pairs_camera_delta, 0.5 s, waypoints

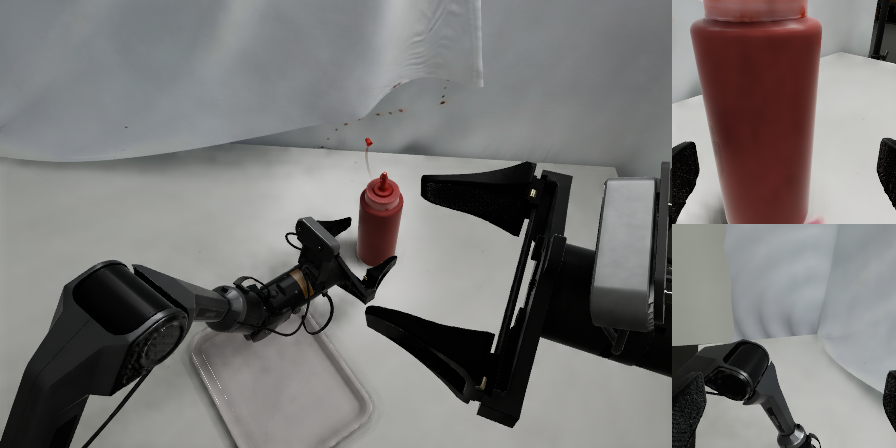R 51 16 312, -91 -26 32, 40 -77 49, 98. L 50 31 799, 75 -43 51, 66 59 -47, 99. Camera 743, 0 -61 -80

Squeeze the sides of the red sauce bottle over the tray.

R: position x=-1 y=-1 z=-1 rotation rx=-0.2 ry=-0.1 rz=+0.0 grip=+1 | L: position x=-32 y=-8 z=-47 rotation rx=+1.3 ry=-0.1 rz=-0.9 grip=+1
